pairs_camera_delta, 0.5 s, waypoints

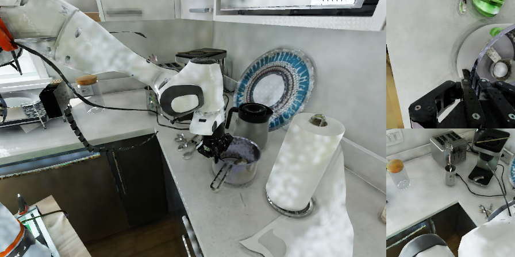R 82 107 665, 17 81 57, 92 -33 20, 10. Camera 527, -1 -85 -53

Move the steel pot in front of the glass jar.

position x=-64 y=-19 z=-75 rotation rx=-1.6 ry=+1.5 rz=-1.3 grip=-10
